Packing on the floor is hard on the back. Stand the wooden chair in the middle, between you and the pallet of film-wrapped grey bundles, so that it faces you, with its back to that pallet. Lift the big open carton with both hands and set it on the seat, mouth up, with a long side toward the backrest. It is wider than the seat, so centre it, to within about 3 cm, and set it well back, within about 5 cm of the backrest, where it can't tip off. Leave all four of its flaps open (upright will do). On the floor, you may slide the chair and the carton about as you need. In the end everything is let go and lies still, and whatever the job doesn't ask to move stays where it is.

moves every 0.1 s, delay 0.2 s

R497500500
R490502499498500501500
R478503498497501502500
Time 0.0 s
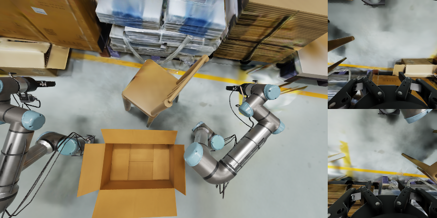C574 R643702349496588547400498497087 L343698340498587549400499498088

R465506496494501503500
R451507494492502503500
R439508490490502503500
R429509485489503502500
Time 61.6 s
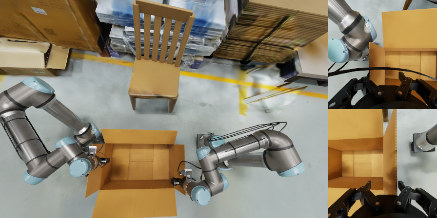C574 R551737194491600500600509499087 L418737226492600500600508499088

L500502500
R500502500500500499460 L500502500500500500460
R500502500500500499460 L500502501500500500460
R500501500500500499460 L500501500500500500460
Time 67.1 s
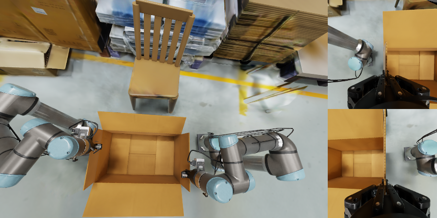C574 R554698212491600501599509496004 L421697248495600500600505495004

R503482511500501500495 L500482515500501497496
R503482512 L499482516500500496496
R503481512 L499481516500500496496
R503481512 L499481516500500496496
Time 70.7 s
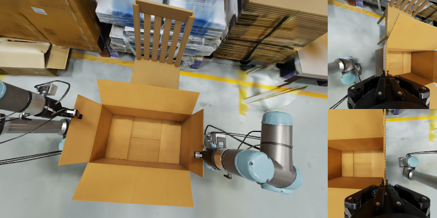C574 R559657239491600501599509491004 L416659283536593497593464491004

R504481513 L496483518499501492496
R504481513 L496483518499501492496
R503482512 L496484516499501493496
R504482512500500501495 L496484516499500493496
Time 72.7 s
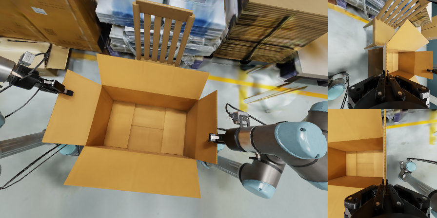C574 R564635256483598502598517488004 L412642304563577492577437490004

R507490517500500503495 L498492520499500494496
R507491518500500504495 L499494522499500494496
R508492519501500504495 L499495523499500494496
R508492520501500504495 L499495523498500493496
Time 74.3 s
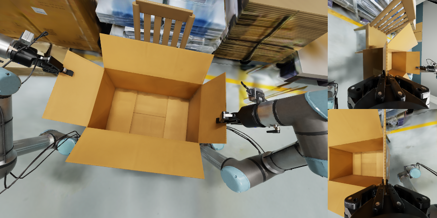C574 R570629275470595504595530488004 L411639326576564490564423492004

R507502521500500503495 L502502522500500497496
R507502521500500504495 L502502523
R507502522500500504495 L502502523500500497496
R507503523500500504495 L503502524
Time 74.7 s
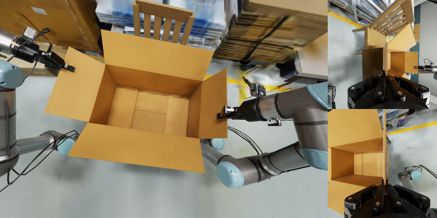C574 R572629281468594505594533488004 L411640332578562490561421492004

R507503523500500504495 L503503524
R507503523500500504495 L503503524499500497496
R507503521500500504495 L503502521
R507503521500500504495 L503502521
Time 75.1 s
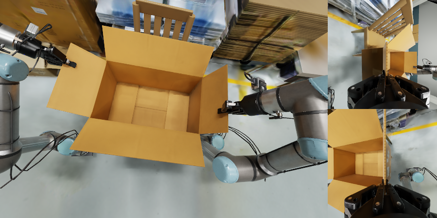C574 R574630286465593505593536488004 L412640338579560490560420492004

R507503522500500503495 L503501521
R507503523500500503495 L503501522
R507504523500500503495 L503502523
R507504524500500504495 L504502523
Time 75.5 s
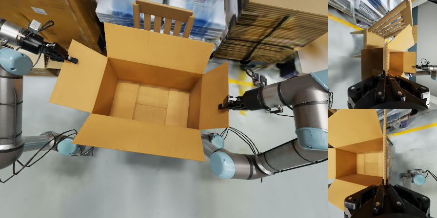C574 R575631291462593505592538488004 L412641343580559489559419492004

R507504524500500504495 L504502523
R507504524500500504495 L504502523
R506503522500500503495 L503501521
R506503522500500503495 L504501521
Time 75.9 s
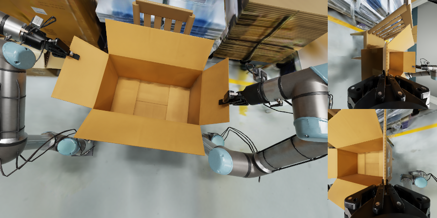C574 R577631296460591505591540488004 L413641349580559489559419492004

R506503522500500503495 L504501521
R506503523501500503495 L504501522
R507504524501500503495 L504502523
R507504524501500503495 L504502523
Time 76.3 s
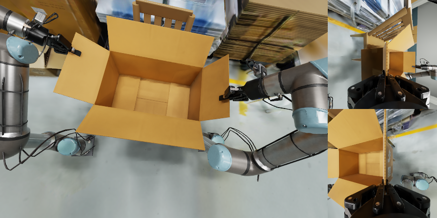C574 R578632302458591506590542488004 L413642354580559489559419492004

R507504524500500503495 L504502523
R507503525500500503495 L504502523
R506503523 L503501521
R506503523500500503495 L503501522
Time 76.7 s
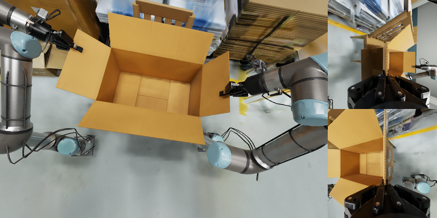C574 R579633307456589506589545488004 L414642360580559489559419492004

R506503523 L503501522
R506503523 L504501523
R506503524500500502495 L504501523
R506503524 L504502523
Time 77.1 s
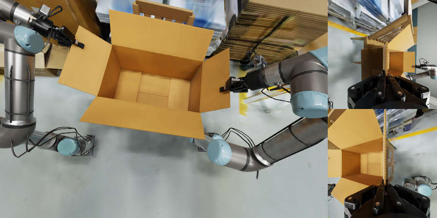C574 R580634313454589506588546488004 L415643365580559489559419492004

R506503525500500502495 L504502523
R506503525 L504502524
R505503523500500502495 L504502522
R505503523 L504501522
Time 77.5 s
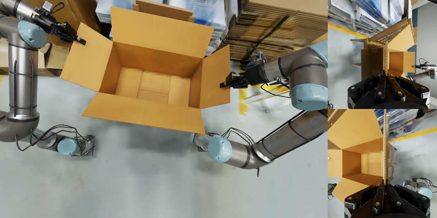C574 R582634318453588506587547488004 L416643371580559489559419492004

R505503523 L504501522
R505503524 L504501522
R505503524500500502495 L504501522
R504502523 L503502521
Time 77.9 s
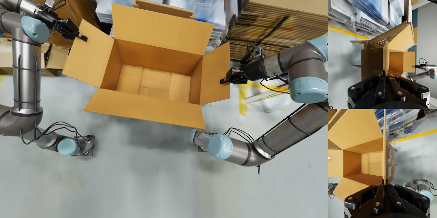C574 R583635325452587506587548488004 L417644377580559489559419492004

R504502521 L503502520
R504502520 L503501518
R503502518 L503501517
R503501516 L503501515
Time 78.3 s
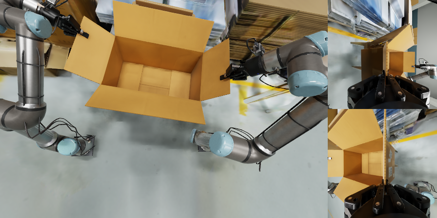C574 R584636330451587507586549488004 L417644382580559489559419492004

R503501514 L502501513
R502502512 L502502511
R502504511 L502503510
R501505510 L501504508
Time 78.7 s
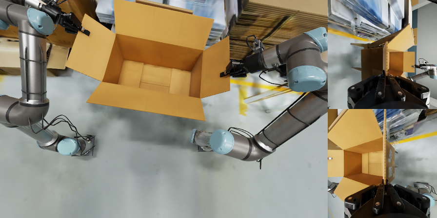C574 R584636333451587507586550488004 L418644386580559489559419492004

R501506509 L501505507
R501506508 L501505506
R501505507 L501505506
R501505506 L501504505
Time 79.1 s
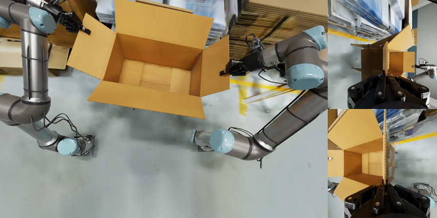C574 R584637335451587507586549489004 L418646388580559489559419493004

R501504505 L501504505
R500504505 L501503504
R500504503 L500503503
R500504503 L500503502
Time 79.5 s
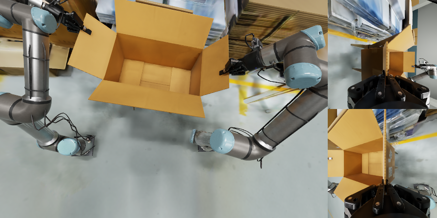C574 R585638336451587507586549489004 L418647389580559489559419493004

R500504502 L500503501
R500504501 L500504501
R500504501 L500504501
R500504501 L500504500
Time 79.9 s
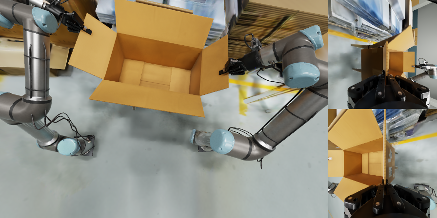C574 R585639337451587507586549488004 L418647390580559489559419492004

R500504501 L500503500
R500504501 L500503499
R500504501 L500503499
R500504501 L500504499
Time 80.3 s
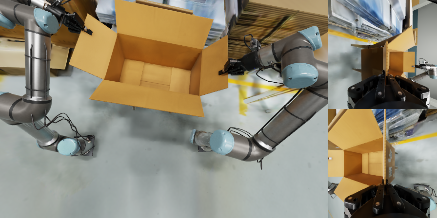C574 R585640337451587507586550488004 L418649390580559489558419492004

R500504501 L500503500
R499503501 L500502500
R499502500
R499502501
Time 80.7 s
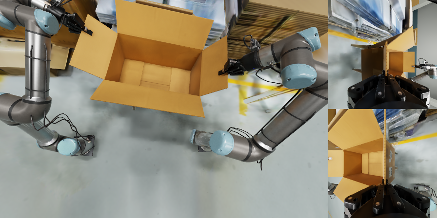C574 R585640337451587507586549489004 L418649390580559489558419492004

R500500500500500500495 L500500500
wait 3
R500500500500500500540 L500500500500500500540
R500500500500500500540 L499499500500500500540
R500499500500500500540 L499499500500500500540
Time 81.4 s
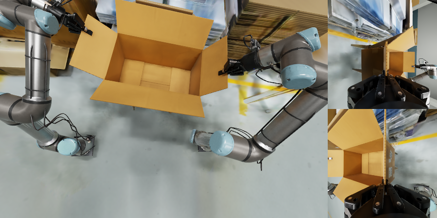C574 R585640337451587507586549489004 L418649390580559489558419493004

R501499500500500500540 L499499500500500500540
R503495497500500500540 L495495498501500500540
R505490494500500500540 L492491496501500500540
R507487491500500500540 L488488494501500500540
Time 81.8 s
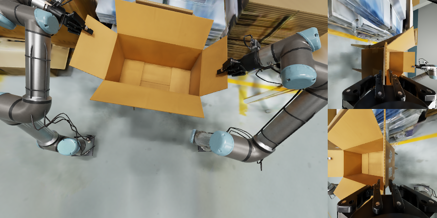C574 R585640337451587507586549489044 L418649390580559489559419493041

R509484489500500500540 L486486493500500500540
R509483488500500500534 L485485492500500500540
R510482488500500500520 L484485492500500500532
R510482488499500500506 L484484492500500500517
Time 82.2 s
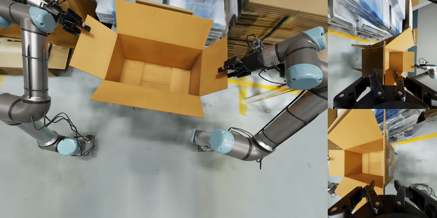C574 R587636334451587508586549489083 L415646388580559489559419492077

R510481488 L484484492500500500505
R510482488 L485484492
R510482488 L485485492
R510482488 L484485492
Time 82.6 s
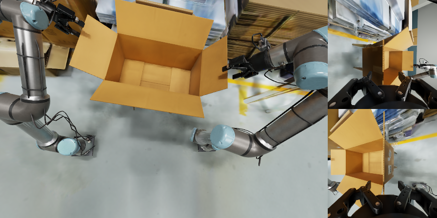C574 R589632332451587507586549489087 L411642386580559489559419493087

R510482488 L484484492
R510482488 L484484492
R509482488 L484484492
R507487491 L488488494
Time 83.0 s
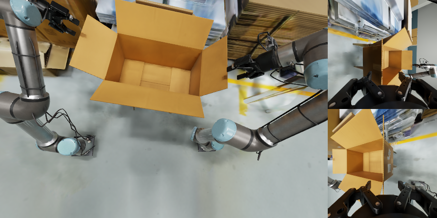C574 R592627329451587507586549489087 L407638384580559489559419493087

R505492494 L492492496
R503496497 L496496498
R501498499 L498498499
hold
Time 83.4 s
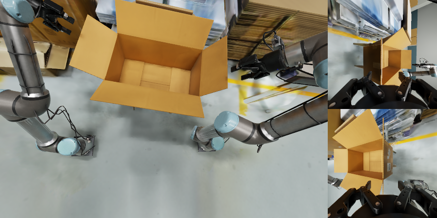C574 R593625327451587507586549489087 L405636383580559489559419493087

hold
hold
hold
hold
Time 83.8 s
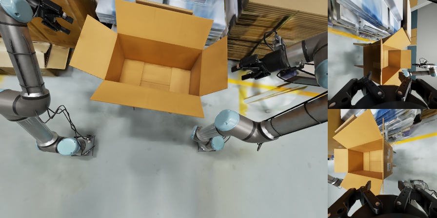C574 R593624327451587507586549489087 L404636383580559489559419492087

hold
hold
hold
hold
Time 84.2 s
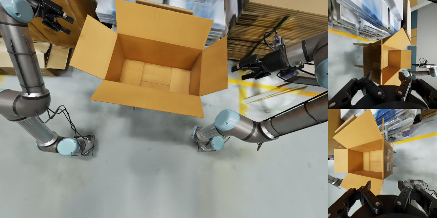C574 R593624327451587507586549489087 L405636383580559489559419493087

hold
hold
hold
hold
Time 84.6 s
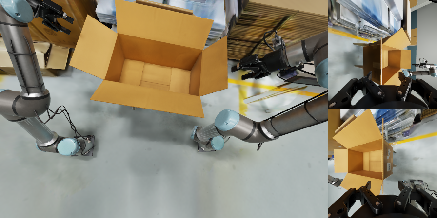C574 R593624327451587507586549488087 L405636383580559489559419492087

hold
hold
hold
hold
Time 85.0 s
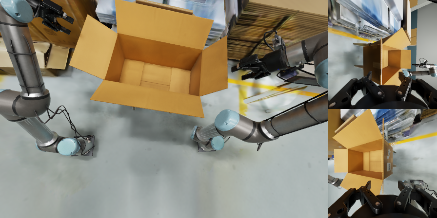C574 R593624327451587507586549489087 L405636383580559489559419493087

hold
hold
hold
hold
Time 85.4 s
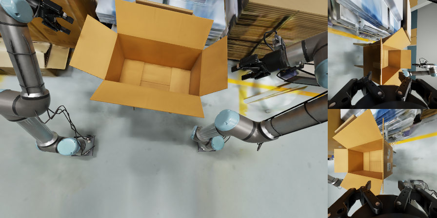C574 R593624327451587507586549489087 L405636383580559489559419492087

done
